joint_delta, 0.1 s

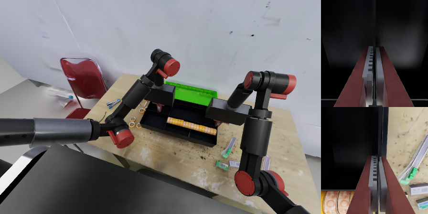R joints 147 -119 -85 -73 -27 121 5, 485 -131 135, 14 0 -99, -1 -100 0, 2. L joints -130 -116 118 -79 0 126 -38, 498 155 124, 0 0 -100, -1 -100 0, 2. Torso joints 425. Base. Head 18 52. Camera 106 18 660, 59 20 -78, 30 -95 -1

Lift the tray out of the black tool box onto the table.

R484496489472497514496498 L517503517466496519487498 E500500
